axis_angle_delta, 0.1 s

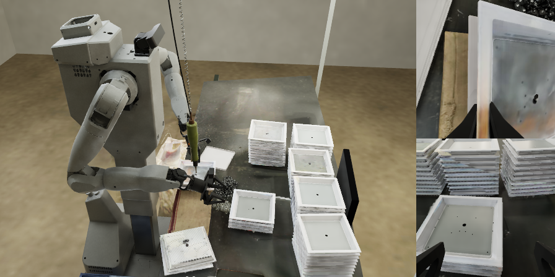R 451 -240 209, 94 1 -34, 1 -100 -1, 89. L 291 163 69, 36 -42 -83, 4 -88 46, 12. Camera 506 -1479 1349, -8 82 -56, 100 10 0

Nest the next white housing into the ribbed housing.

right position: 0.1 0.0 0.2
left position: 0.0 0.1 -0.7; rotation: 0.32 0.47 -0.82 0.2; gripper: 0.0
